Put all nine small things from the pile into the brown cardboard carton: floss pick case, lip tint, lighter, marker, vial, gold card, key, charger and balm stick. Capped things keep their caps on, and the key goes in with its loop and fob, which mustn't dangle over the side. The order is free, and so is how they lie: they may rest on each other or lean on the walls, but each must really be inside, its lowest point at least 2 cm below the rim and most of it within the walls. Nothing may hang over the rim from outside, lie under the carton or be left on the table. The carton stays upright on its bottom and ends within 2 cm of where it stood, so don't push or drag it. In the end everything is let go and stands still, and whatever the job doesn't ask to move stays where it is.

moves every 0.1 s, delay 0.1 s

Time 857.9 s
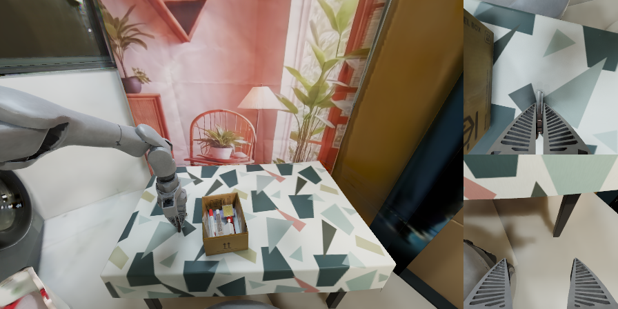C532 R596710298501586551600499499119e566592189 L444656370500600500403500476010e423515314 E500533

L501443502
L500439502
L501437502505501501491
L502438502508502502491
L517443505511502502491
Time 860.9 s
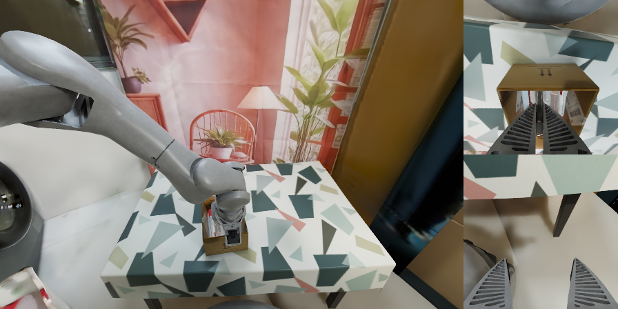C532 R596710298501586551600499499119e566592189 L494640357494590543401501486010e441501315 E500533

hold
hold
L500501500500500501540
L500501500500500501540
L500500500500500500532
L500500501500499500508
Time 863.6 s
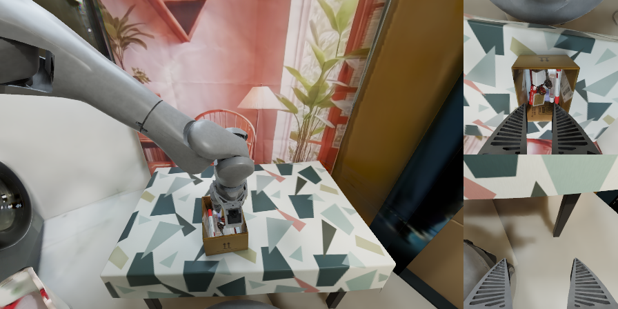C532 R596710298501586551600499499119e566592189 L494621357493590543401500485049e437487309 E500533

hold
hold
hold
hold
hold
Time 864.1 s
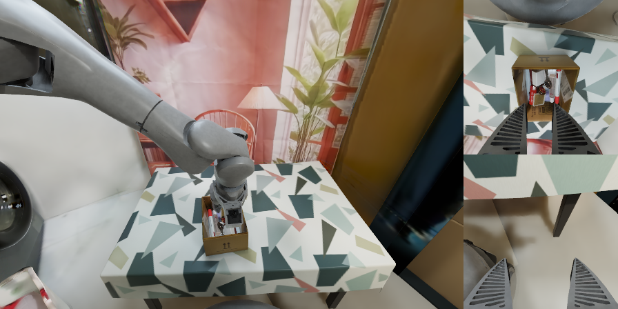C532 R596710298501586551600499499119e566592189 L494621357493590543401500485049e437487309 E500533

done
